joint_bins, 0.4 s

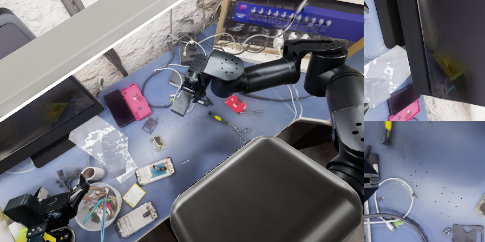R joints -44 -48 72 -115 31 37 83, 384 -178 99, 0 0 -100, 90 43 0, 8. L joints 24 15 27 -153 6 74 -37, 360 318 222, 79 -24 -57, -28 -96 2, 107. Camera 162 33 853, 22 -15 -96, -58 -82 0

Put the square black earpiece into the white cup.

136 98 119 108 118 125 122 0 128 128 128 128 128 128 128 255
